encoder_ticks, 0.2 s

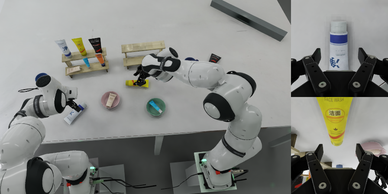R joints 20 18 15 -116 56 147 84, 515 46 73, 4 64 -77, -100 8 1, 69. L joints -1 -33 1 -162 -5 134 50, 353 415 73, 7 -7 -100, -69 -72 0, 73. Camera -150 1 1143, 45 -1 -89, -7 -100 -2
2274,2253,2219,733,2689,3718,3000,69,2040,1673,2054,203,1990,3570,2621,73

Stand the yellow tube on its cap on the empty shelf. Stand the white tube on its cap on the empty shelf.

2274,2258,2224,738,2704,3730,2985,69,2040,1673,2054,203,1990,3570,2621,72
